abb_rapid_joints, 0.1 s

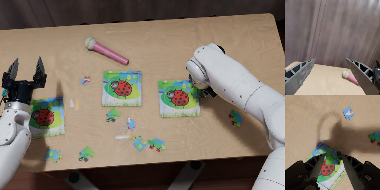R joints -5 -52 -22 -68 177 -1 -65, 510 -265 53, 8 -12 -99, -85 -52 0, 40. L joints 65 -34 -42 -82 -77 -23 3, 606 308 194, 99 -15 2, -15 -95 26, 83. Camera 90 -11 1091, 37 -4 -93, -10 -99 0
T_ROB_R: MoveAbsJ [-5.4,-51.9,-21.7,-68.2,177.4,-1.4,-65.2], vmax, fine, tool0;
T_ROB_R: g_MoveTo 39.8;
T_ROB_L: MoveAbsJ [65.3,-33.7,-42.3,-82.3,-76.6,-22.9,3.3], vmax, fine, tool0;
T_ROB_L: g_MoveTo 82.6;

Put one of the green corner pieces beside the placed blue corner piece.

T_ROB_R: MoveAbsJ [-7.5,-54.9,-18.5,-66.4,177.6,-8.2,-67.5], vmax, fine, tool0;
T_ROB_R: g_MoveTo 35.6;
